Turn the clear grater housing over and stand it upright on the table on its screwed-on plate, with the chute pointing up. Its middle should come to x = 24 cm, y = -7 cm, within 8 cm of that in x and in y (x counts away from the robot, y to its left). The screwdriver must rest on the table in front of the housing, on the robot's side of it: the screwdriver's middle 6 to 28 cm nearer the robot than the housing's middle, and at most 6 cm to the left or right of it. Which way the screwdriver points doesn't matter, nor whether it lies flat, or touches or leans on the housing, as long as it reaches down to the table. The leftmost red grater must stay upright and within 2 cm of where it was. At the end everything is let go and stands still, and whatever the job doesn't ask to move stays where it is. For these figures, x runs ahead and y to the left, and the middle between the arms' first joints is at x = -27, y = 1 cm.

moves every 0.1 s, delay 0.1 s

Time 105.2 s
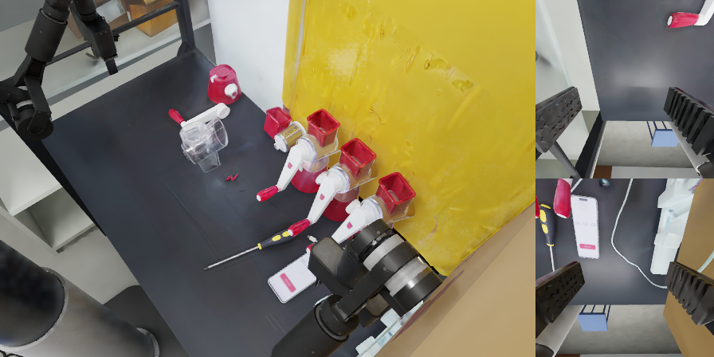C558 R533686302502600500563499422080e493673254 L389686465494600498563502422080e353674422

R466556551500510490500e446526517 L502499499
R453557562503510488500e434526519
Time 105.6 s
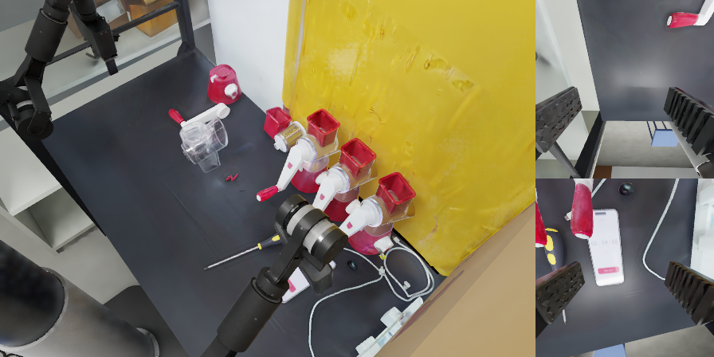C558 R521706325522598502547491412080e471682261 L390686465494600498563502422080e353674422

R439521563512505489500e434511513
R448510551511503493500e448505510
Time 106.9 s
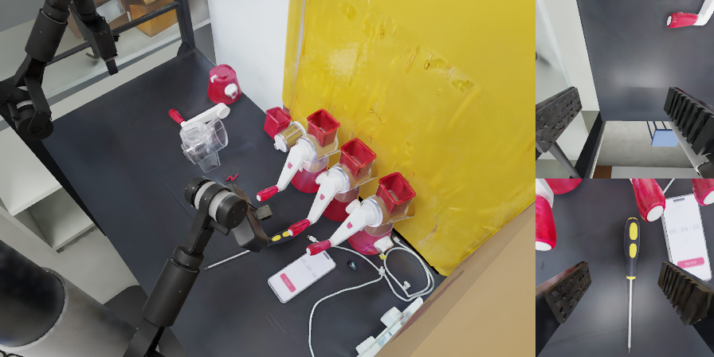C558 R499714351538591516539501408063e445686266 L390686465494600498563502422080e353674422

R508513498e515501493
R509512498499501500500
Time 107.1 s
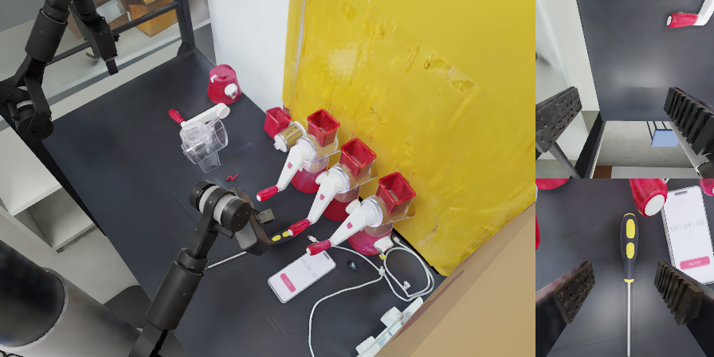C558 R500718350537591516538501407059e447687265 L390686465494600498563502422080e353674422

R508512498
R508512499500502500500
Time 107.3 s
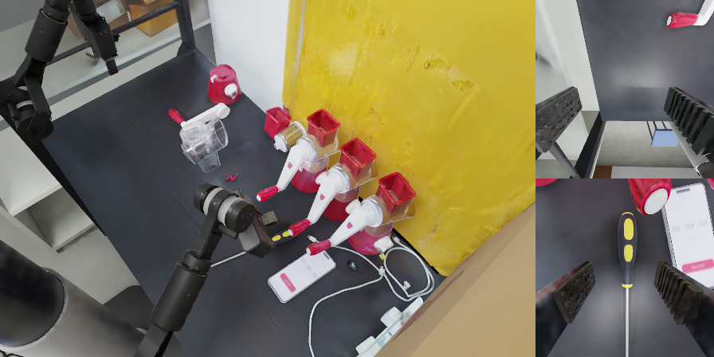C558 R501720350537592515537500407058e448687264 L390686465494600498563502422080e353674422

R508513498
R505509498e509500496
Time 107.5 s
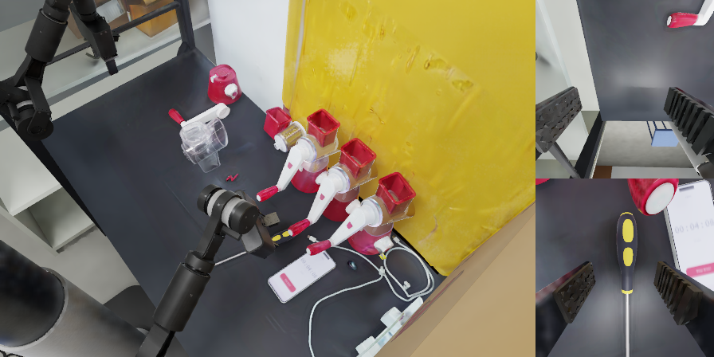C558 R503722350538591515536501407058e449687263 L390686465494600498563502422080e353674422

R504509499e510500496
R506511501
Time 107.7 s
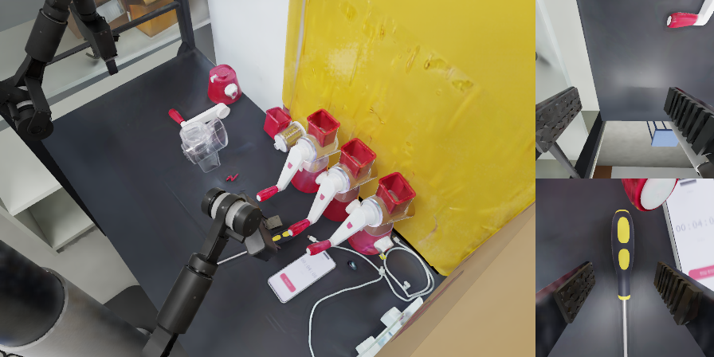C558 R504725350537592515535501406058e450687262 L390686465494600498563502422080e353674422

R506513502
R506513502
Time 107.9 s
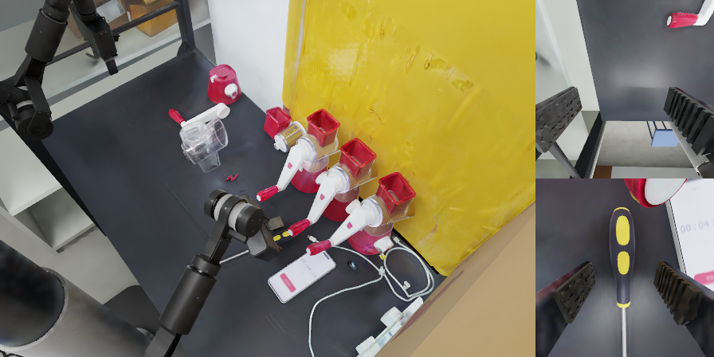C558 R505727350538591515536500407058e451687262 L390686465494600498563502422080e353674422

R504510501
R503508500
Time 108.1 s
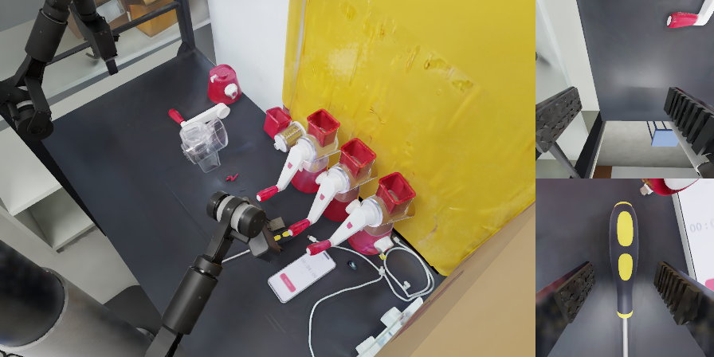C558 R506730351538591515536500407058e451687262 L390686465494600498563502422080e353674422

R504508500
R503505500499501500460
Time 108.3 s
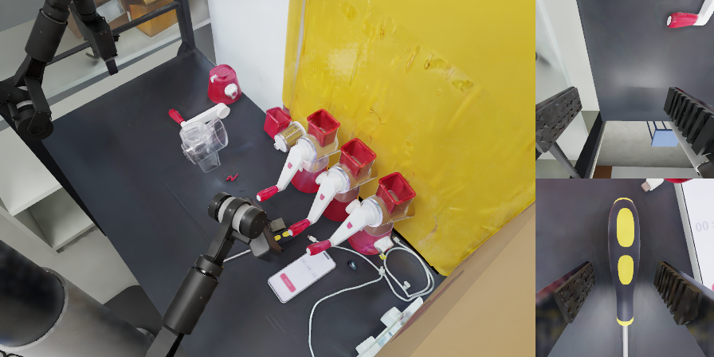C558 R507731351538591515536500407058e452687262 L390686465494600498563502422080e353674422

R501502500500501500460
R500500500500500500460
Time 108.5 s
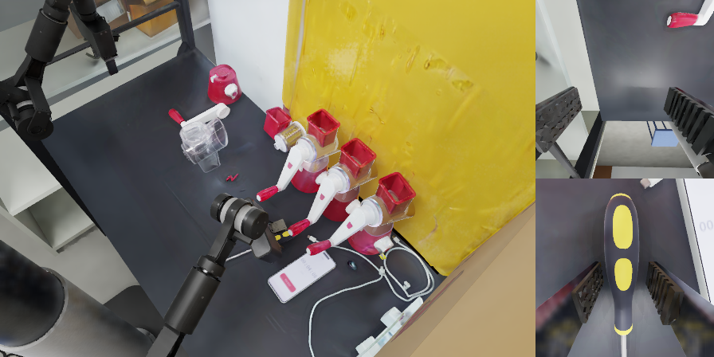C558 R507732351538591514536500407034e452687262 L390686465494600498563502422080e353674422

R500500499500500500474
R500500500500500500475
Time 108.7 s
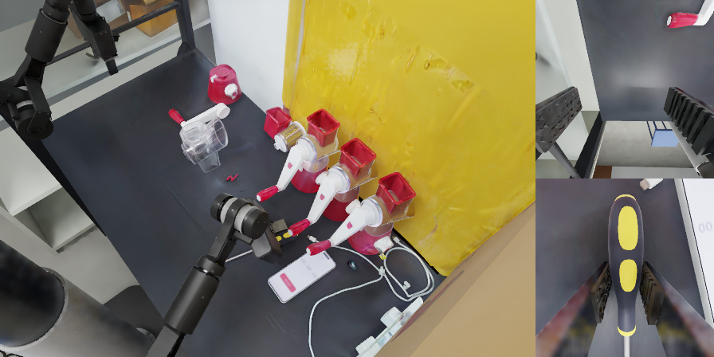C558 R507732351538591514535500406026e452687262 L390686465494600498563502422080e353674422

R500500500500500500475
R495497501
R490495501
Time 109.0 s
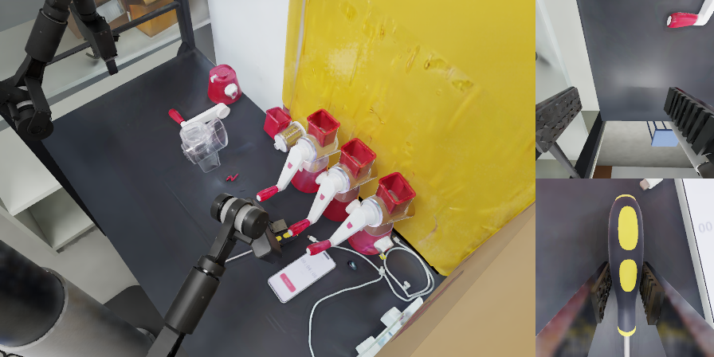C558 R507732351538591514535500406026e452687262 L390686465494600498563502422080e353674422

R488494502
R491496502
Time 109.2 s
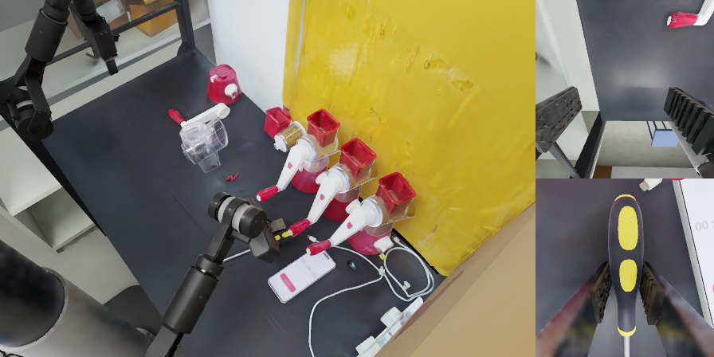C558 R506731351538591514535500406026e451687262 L390686465494600498563502422080e353674422

R479487502
R465476502e491500503
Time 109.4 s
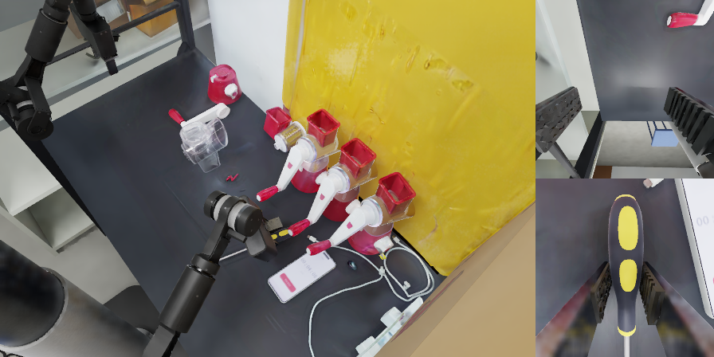C558 R503729351538591514535500406026e450687262 L390686465494600498563502422080e353674422

R474483504e496499502
R493494503
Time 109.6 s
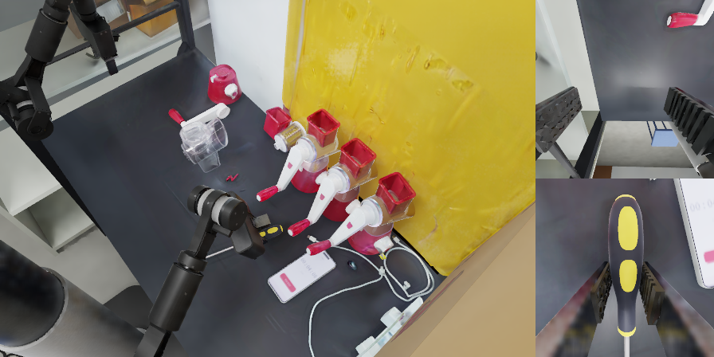C558 R496725351538592514535500406026e448687263 L390686465494600498563502422080e353674422

hold
hold
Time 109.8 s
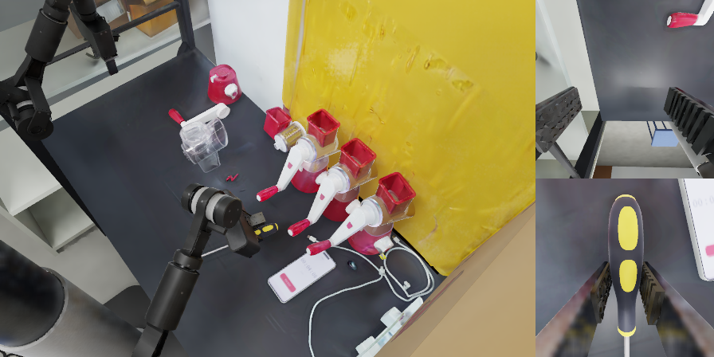C558 R494724352537592514535500406026e448687263 L390686465494600498563502422080e353674422

hold
R494500499500502500490
R488500498500505500490
R486499499500506500490
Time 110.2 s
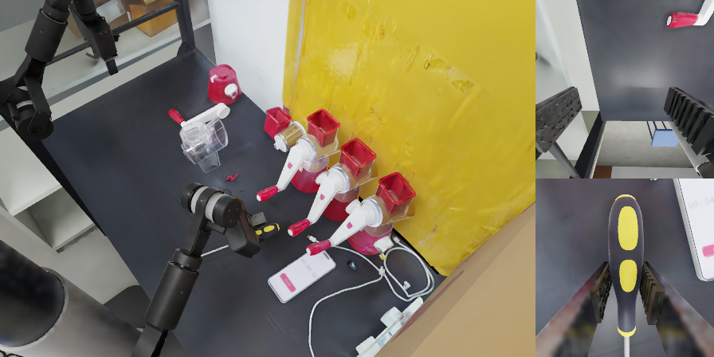C558 R494724351539591513532500405026e447687263 L390686465494600498563502422080e353674422

R484500498500506500490e497500501
R484499499500505500490e500500500
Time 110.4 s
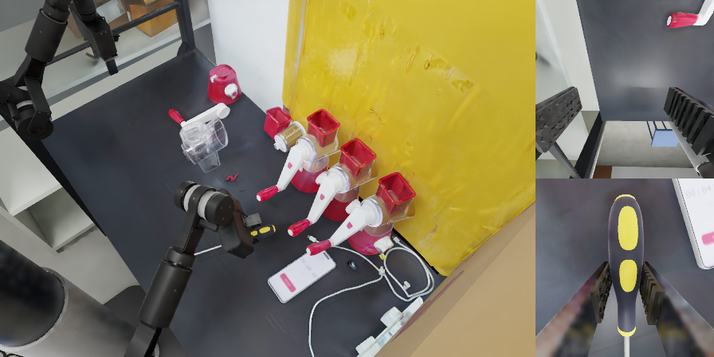C558 R490724351539591511526500403026e445687264 L390686465494600498563502422080e353674422

R487499499500504500490
R487500499500505500490
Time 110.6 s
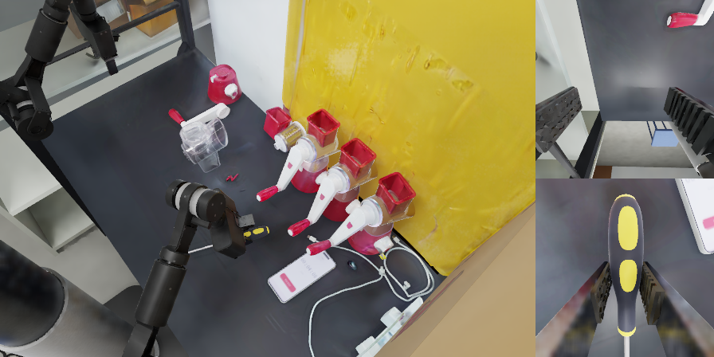C558 R488724351540591510524500403026e444687264 L390686465494600498563502422080e353674422

R485500499500506500490
R484501499500506501490e500499501
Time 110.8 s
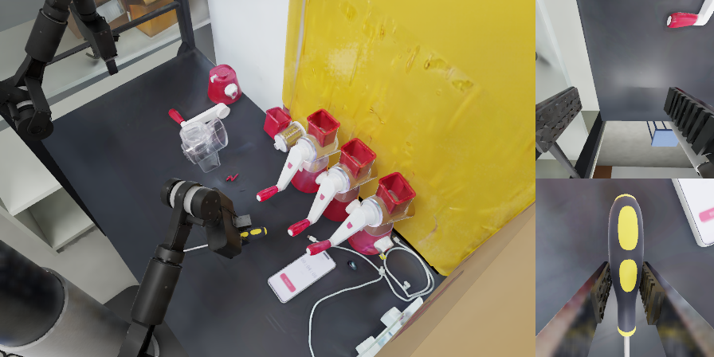C558 R486724350541591508520500402026e443687265 L390686465494600498563502422080e353674422

R484501498500505501490e504499500
R487499499500505499490
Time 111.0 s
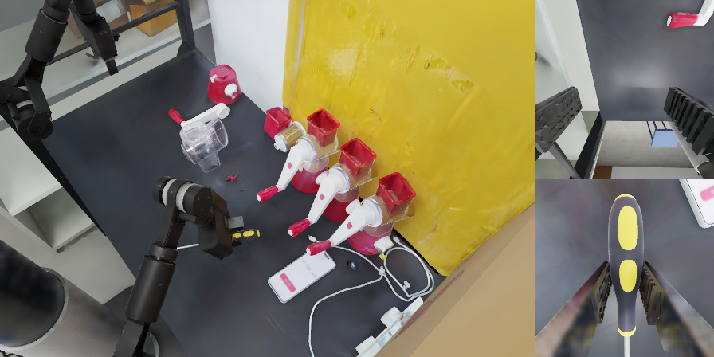C558 R481724350539592506515500401026e441687265 L390686465494600498563502422080e353674422

R486501498500506500490
R489501500500503500490e503499501
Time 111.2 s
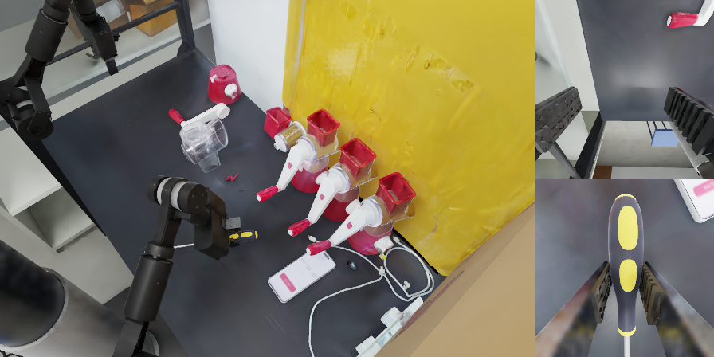C558 R480724349541591504511500401026e441687265 L390686465494600498563502422080e353674422

R489501499500504500490e506499500
R490501498500506499490
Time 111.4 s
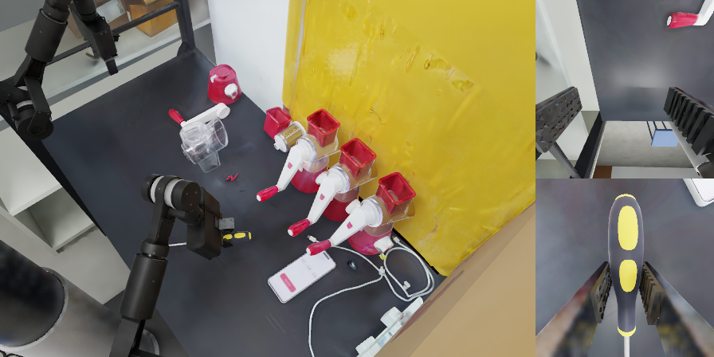C558 R476724349540592503507500400026e441686266 L390686465494600498563502422080e353674422

R486503498500506500490
R485503499500506501490
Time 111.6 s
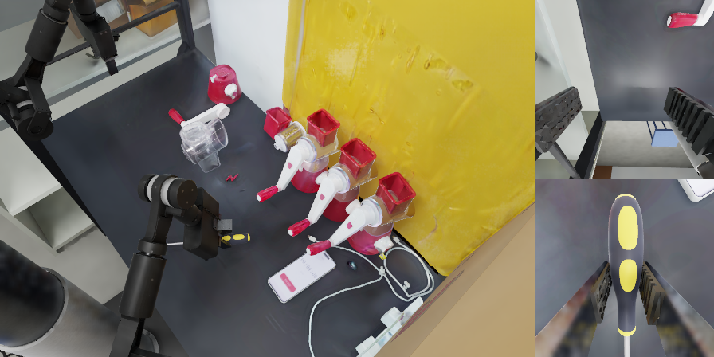C558 R475725348541591501503500400026e440686266 L390686465494600498563502422080e353674422

R485503498500507501490e500498503
R489502499500504500490e508499502
